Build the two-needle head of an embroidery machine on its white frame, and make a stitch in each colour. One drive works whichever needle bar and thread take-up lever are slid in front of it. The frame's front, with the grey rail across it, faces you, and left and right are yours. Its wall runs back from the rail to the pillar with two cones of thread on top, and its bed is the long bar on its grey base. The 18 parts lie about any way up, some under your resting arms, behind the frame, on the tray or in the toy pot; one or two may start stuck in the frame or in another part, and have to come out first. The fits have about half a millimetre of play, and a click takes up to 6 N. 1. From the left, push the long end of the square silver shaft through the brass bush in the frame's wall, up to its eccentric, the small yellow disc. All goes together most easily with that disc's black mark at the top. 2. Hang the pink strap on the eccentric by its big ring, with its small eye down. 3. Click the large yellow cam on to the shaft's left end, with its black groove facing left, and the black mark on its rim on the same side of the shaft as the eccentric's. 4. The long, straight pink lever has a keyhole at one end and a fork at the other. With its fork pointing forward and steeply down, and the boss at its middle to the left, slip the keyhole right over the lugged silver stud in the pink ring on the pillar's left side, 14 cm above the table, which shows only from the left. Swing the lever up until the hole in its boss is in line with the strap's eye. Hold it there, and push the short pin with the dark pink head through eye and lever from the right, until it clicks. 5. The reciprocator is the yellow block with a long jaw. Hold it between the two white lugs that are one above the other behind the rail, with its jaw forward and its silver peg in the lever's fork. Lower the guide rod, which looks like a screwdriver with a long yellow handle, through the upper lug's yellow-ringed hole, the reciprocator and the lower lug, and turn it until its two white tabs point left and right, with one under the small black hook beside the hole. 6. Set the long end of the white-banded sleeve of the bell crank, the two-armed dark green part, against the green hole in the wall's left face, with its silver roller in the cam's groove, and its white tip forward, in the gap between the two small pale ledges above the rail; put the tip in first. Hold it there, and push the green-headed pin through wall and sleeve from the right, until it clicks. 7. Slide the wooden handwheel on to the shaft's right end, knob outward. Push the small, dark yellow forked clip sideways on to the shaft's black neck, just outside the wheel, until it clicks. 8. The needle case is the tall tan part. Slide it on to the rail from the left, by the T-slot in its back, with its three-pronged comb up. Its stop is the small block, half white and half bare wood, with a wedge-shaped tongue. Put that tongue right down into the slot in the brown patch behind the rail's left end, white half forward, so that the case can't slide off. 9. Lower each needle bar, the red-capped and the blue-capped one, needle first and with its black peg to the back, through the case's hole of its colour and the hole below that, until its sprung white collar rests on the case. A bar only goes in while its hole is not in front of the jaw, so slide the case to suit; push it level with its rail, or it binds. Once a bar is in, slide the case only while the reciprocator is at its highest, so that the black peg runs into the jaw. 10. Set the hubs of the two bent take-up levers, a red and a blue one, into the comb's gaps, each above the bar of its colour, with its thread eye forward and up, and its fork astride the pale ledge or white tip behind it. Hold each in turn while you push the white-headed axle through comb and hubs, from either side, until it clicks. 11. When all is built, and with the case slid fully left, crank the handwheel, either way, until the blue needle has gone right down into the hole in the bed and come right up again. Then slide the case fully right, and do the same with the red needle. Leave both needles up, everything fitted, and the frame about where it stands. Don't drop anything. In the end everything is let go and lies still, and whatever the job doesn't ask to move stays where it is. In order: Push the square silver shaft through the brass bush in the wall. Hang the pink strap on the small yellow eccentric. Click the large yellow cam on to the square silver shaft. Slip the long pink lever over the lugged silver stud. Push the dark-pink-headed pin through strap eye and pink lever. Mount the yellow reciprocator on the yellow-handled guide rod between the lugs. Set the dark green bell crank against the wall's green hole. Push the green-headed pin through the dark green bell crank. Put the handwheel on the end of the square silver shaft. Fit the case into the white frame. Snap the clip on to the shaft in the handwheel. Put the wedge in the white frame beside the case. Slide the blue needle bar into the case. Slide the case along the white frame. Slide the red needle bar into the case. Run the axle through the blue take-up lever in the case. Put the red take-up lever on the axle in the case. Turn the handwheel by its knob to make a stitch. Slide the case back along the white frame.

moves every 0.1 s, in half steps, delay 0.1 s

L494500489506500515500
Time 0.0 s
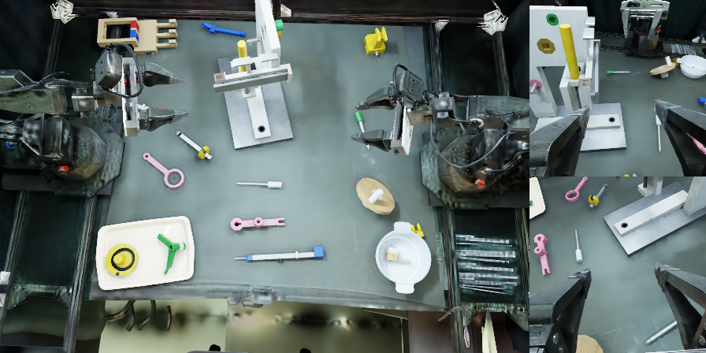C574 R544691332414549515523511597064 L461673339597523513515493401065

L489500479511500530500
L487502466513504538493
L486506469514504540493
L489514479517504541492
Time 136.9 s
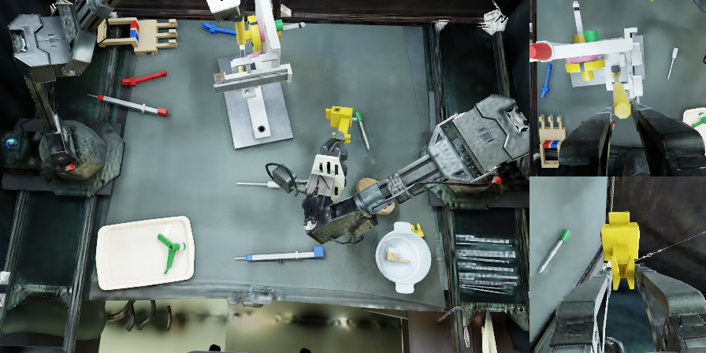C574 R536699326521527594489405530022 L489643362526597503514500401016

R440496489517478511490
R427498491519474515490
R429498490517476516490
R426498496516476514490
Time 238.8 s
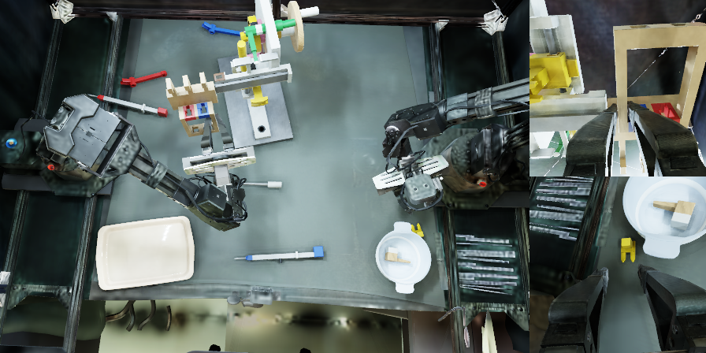C574 R585720290537568437407528475030 L471697340483501599401500483009

L514500506
L511502503
L508500502
L505500502
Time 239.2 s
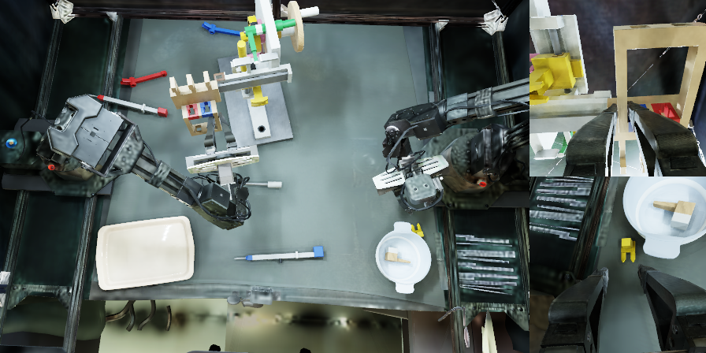C574 R585720289537568437407528475030 L473697341483501599401500483009

L505502502
L503500501
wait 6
L513500502
L528500506
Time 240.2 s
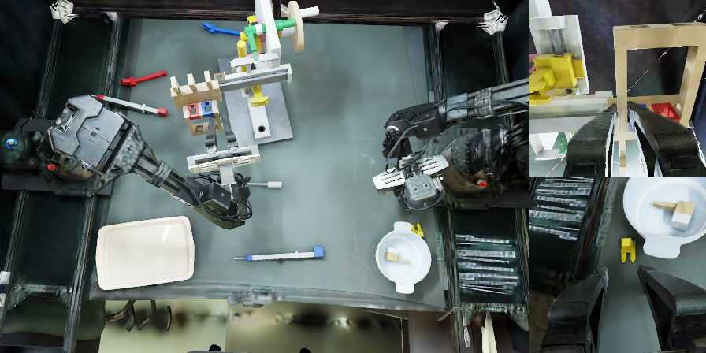C574 R585720289537568437407528475030 L473697341483501599401500483009

L535500506
L536500508
L538500507
L538500507
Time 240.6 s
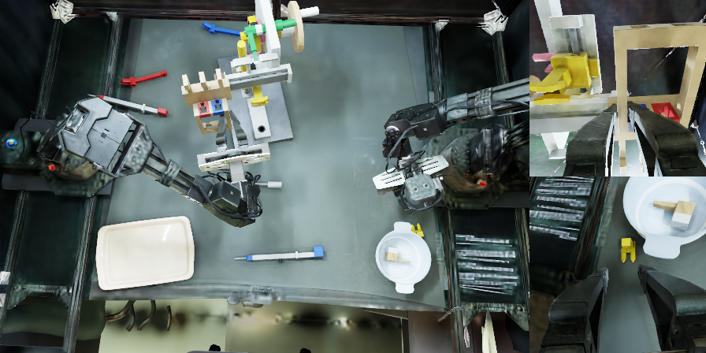C574 R585720289537568437407528475030 L480697342483501599401500483009

L538500507
L538500507
L536500508
L537500505
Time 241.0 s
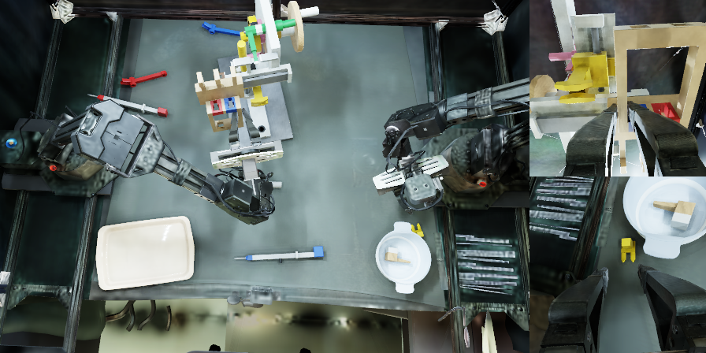C574 R585720289537568437407528475030 L487697343483500599401500483009

L536500508
L538500507
L538500507
L538500507
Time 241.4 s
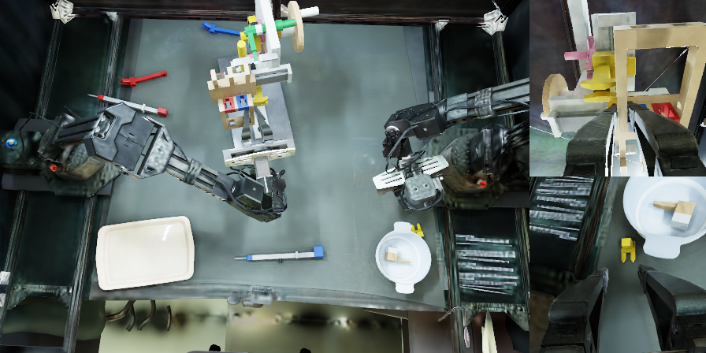C574 R585720289537568437407528475030 L492697344483500599401500483009

L538500507
L538500507
L540500506
L538500507
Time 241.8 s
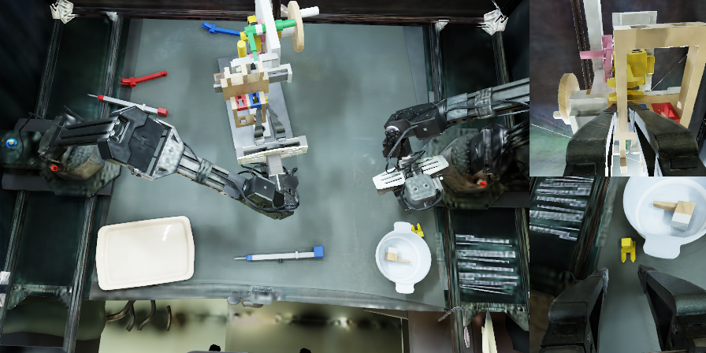C574 R585720289537568437407528475030 L500697346483500598402500483009

L525500505
L522500502
L522500504
L522498504
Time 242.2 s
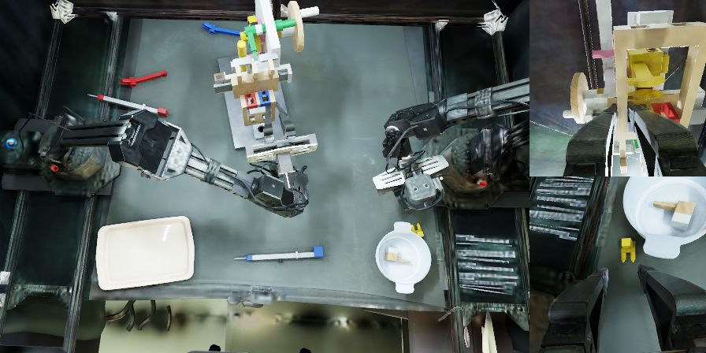C574 R585720289537568437407528475030 L504697347482500598402500482009

L515500503
L514500501
L517500502
L514500501
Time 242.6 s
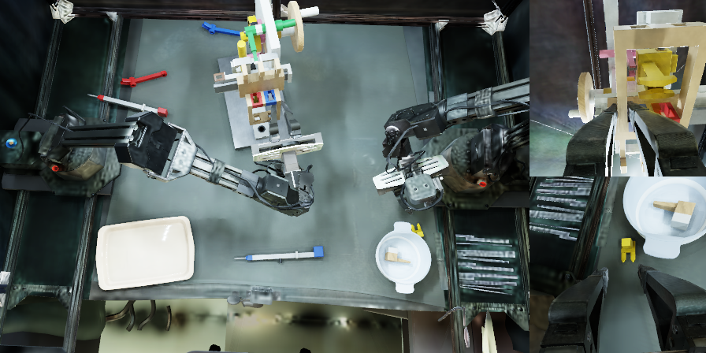C574 R585720289537568437407528475030 L507697347482500598402500482009

L513500502
L513498502
L510500502
L505500502
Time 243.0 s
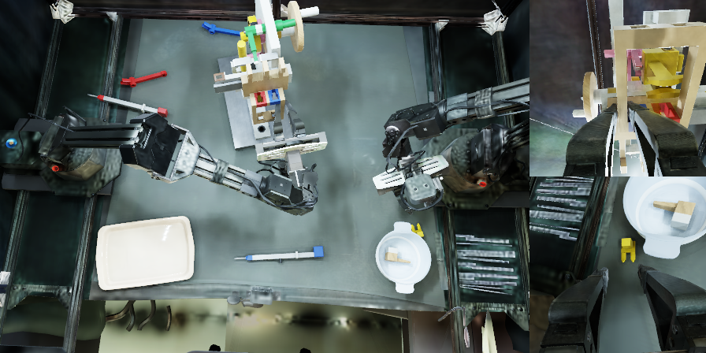C574 R585720289537568437407528475030 L508697347482500598402500482009

hold
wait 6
L503500501500500500515
L503500501500500500515
L502498499500500500511
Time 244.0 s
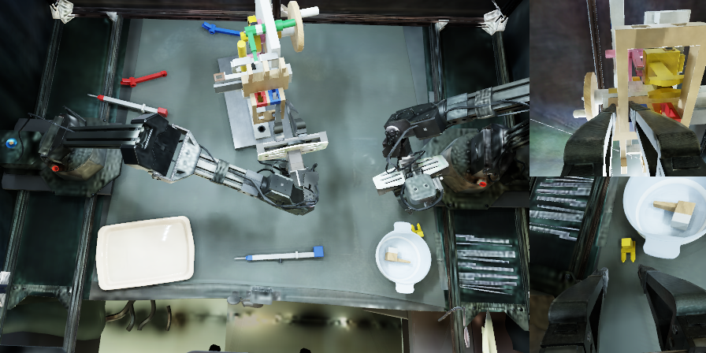C574 R585720289537568437407528475030 L509697348483501599401500483022

hold
L496498500
hold
hold
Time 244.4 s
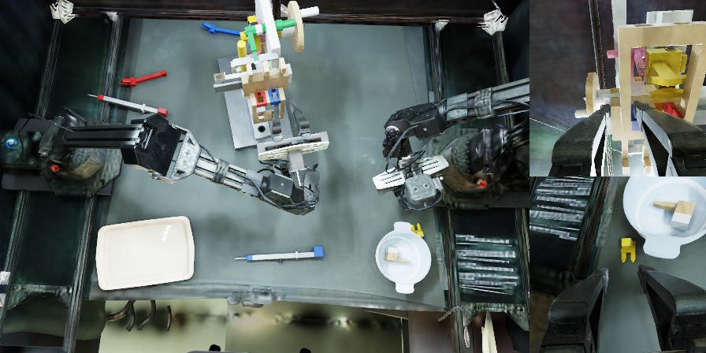C574 R585720289537568437407528475030 L509697348483501599401500483023

L500500487
L503500476
L503500476
L504500473
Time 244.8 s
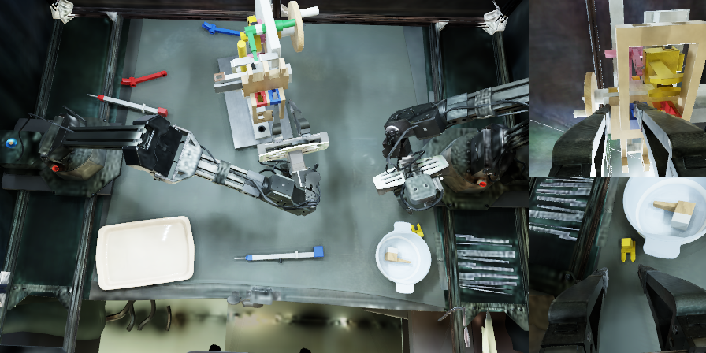C574 R585720289537568437407528475030 L509697347481500598402500481023

L505500470
L505498470
L504498473
L504500473
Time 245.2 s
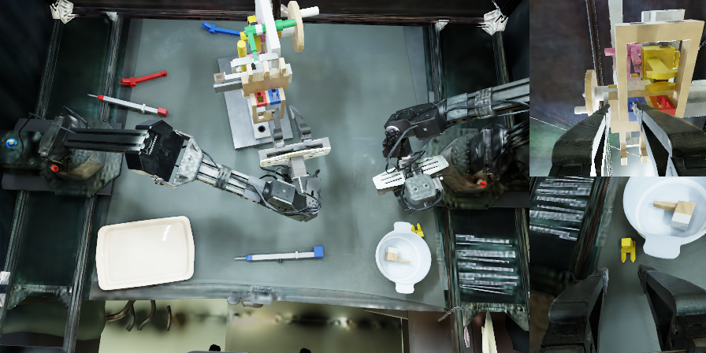C574 R585720289537568437407528475030 L510697343481500598402500481023

L504500473
L504498473
L503500480
L501498486
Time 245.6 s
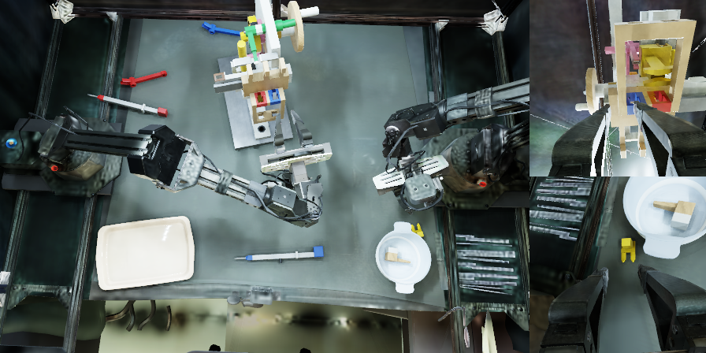C574 R585720289537568437407528475030 L510697341481500598402500481023

L502498490
L502500490
L502498490
L502498490
L501498493
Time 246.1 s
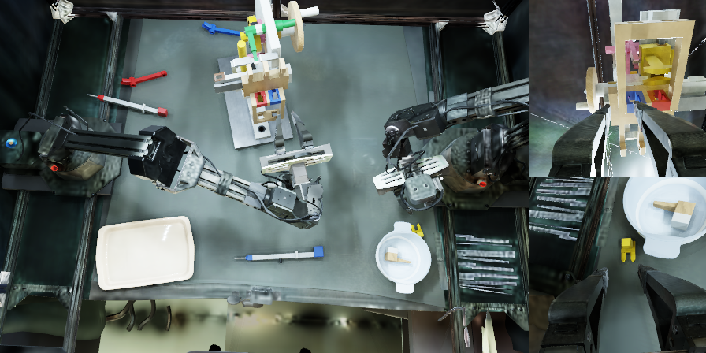C574 R585720289537568437407528475030 L510697340481500598402500481023

L502498495
hold
hold
hold
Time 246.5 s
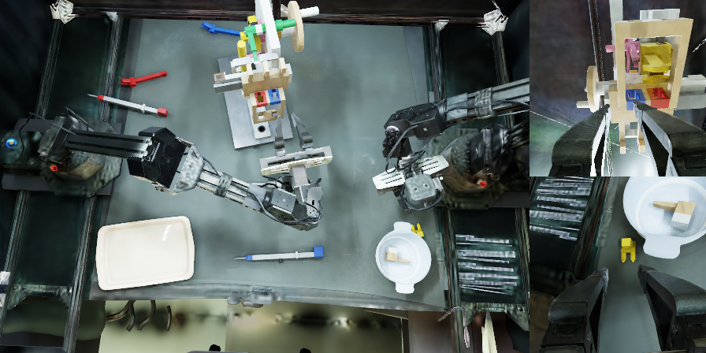C574 R585720289537568437407528475030 L510697339482500598402500482023

R505488488515502503500
R509478475530502509500
R513464461534502518493
R516456453533502523493
R519452447525508530492
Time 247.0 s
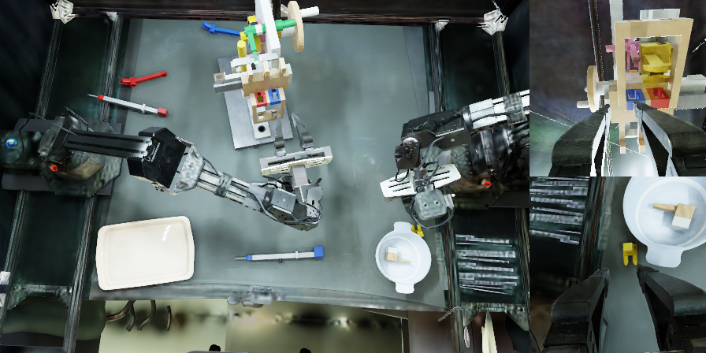C574 R587715284530581450405526485024 L510697339482500598402500482023

R520448440516512535495
R520470444501516536500
R519494451492518536500
R510528477492520527500
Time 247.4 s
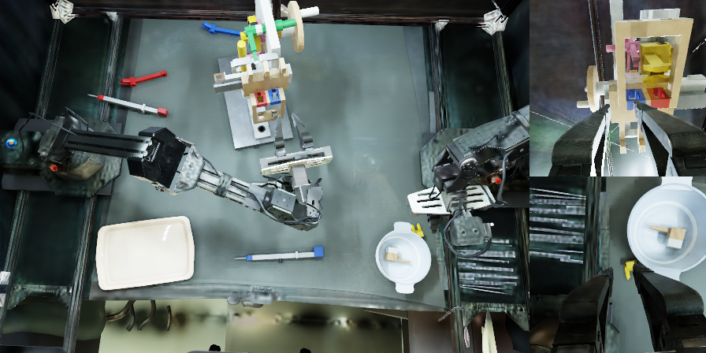C574 R591710275508588453400508496019 L510697339482500598402500482023

R502542492492514520500
R496546505495512512500
R493540504496510509500
R494530506498508508500
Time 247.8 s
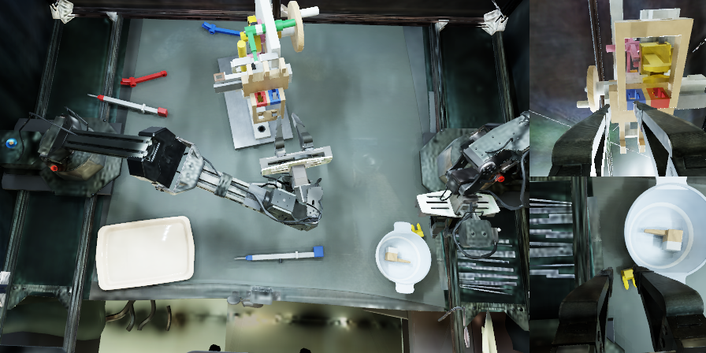C574 R592718275497587450400498503019 L510697339482500598402500482023

R495524507498506505500
R497518506
R496516505501504502500
R494516506501506502500
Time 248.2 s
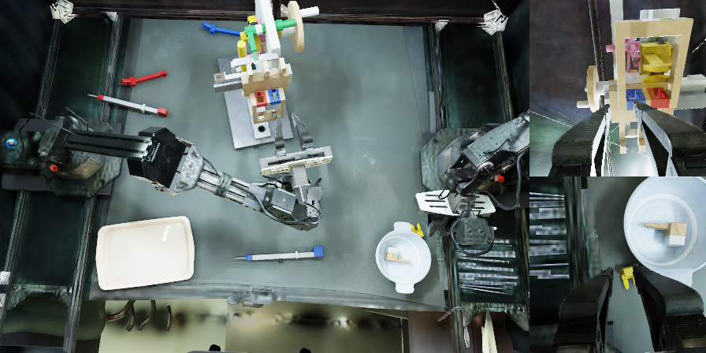C574 R592721276494586450400496504019 L510697339482500598402500482023

R497516506
R497518506501504502500
R495512503
R496506502
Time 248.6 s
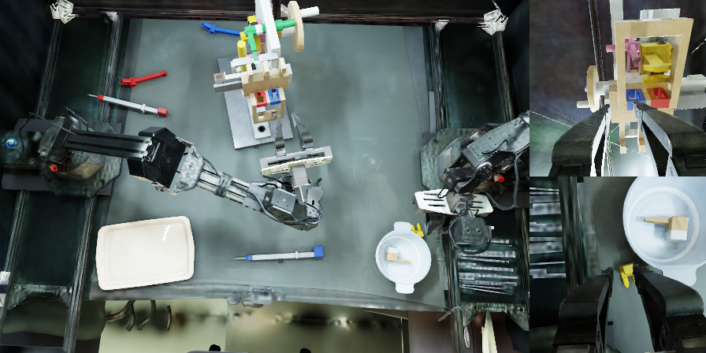C574 R592724277493586450400495506019 L510697339482500598402500482023

hold
R496502500
hold
R496500500
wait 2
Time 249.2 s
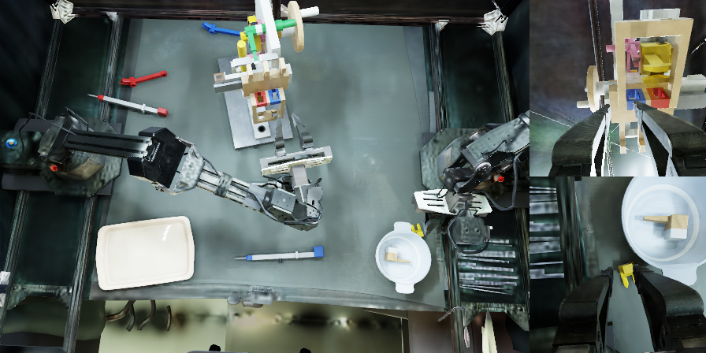C574 R592724277492587450400495507019 L510697339482500598402500482023

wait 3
R497510499
R496522500
R494526501
R494526501
R496522502497502499500
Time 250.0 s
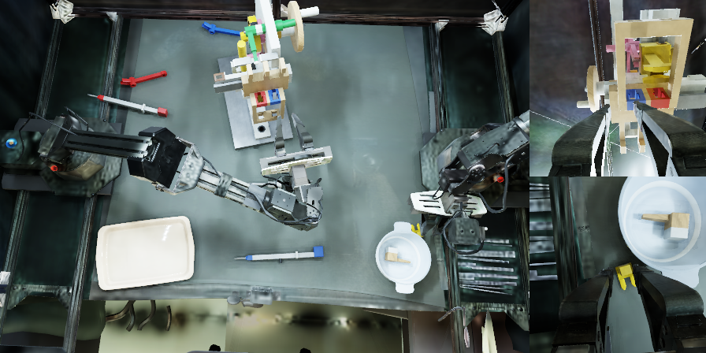C574 R590728277492586450400494506019 L510697339482500598402500482023

R499514503
R498512501
R498514501
R498516501
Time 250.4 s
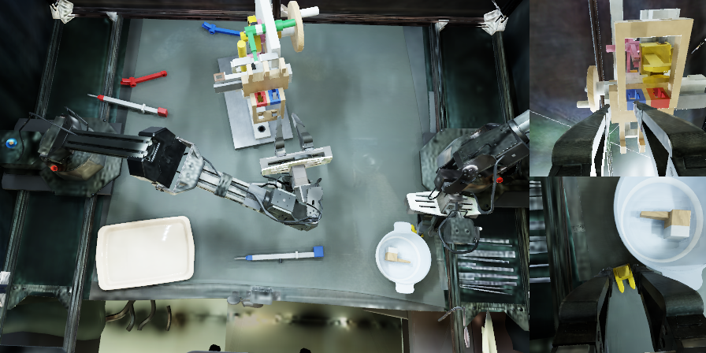C574 R589730277492586449400494507019 L510697339482500598402500482023

R499516503
R501510502
R501504502
R503502501
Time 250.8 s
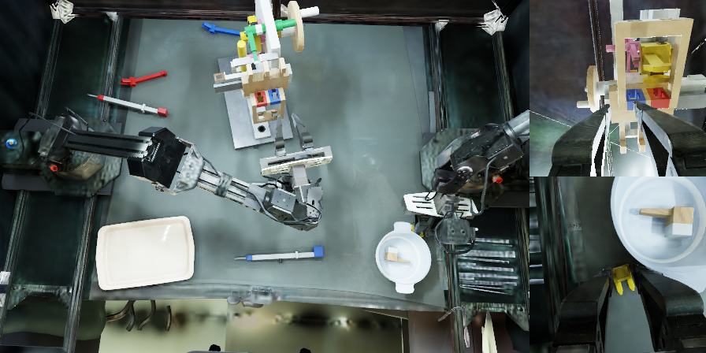C574 R589732277492586449400495507019 L510697339482500598402500482023

R503502501
R503502501
R505502502
hold
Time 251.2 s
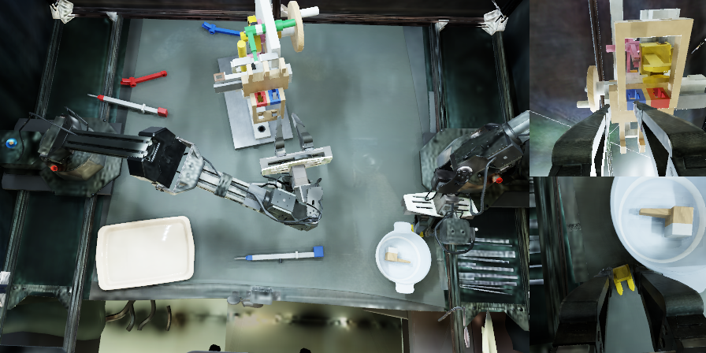C574 R589732277492586449400495507019 L510697339482500598402500482023

hold
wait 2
R502504499
R500510500
R501514502499500498500
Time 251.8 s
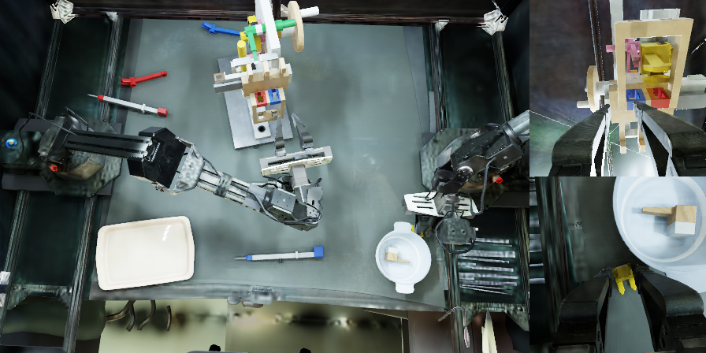C574 R589733277492586449400494507019 L510697339482500598402500482023

R501516502
R499518503
R501518502
R499512503
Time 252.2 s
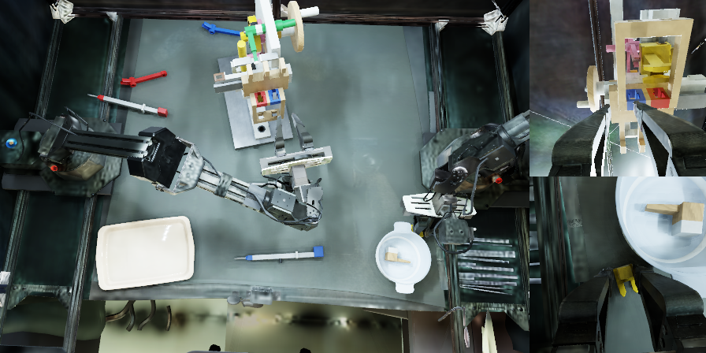C574 R589736277493586449400495506019 L510697339482500598402500482023

R501506502
hold
hold
hold
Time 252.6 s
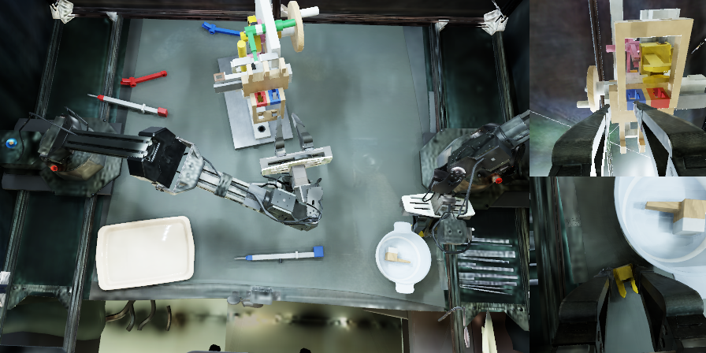C574 R589736278493586449400495507019 L510697339482500598402500482023

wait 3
R500502500498488496500
R503502501500478496500
R499498498499474494494
R496496497499470494494
R496496497500478496500
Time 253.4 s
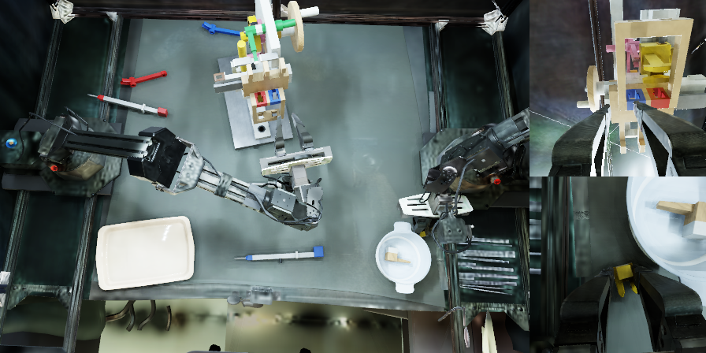C574 R591737278504586448400499492017 L510697339482500598402500482023

R496496497499490498500
R496496497499496503484
R496498497499498503484
R497498499501498502485
